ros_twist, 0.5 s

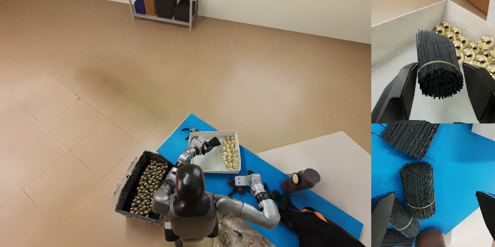R 139 -342 106, 18 -15 -97, 98 -7 19, 81. L 383 -134 88, 48 -80 -35, -78 -58 25, 45. Camera -157 37 1233, 53 -2 -85, -3 -100 0

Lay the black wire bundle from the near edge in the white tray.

right_twist: {linear: {x: -0.021, y: -0.012, z: -0.017}, angular: {x: 0.05, y: -0.14, z: 0.12}}
right_gripper: {position: 0.082}
left_twist: {linear: {x: 0.004, y: 0.004, z: -0.058}, angular: {x: 0.16, y: 0.21, z: 0.24}}
left_gripper: {position: 0.000}
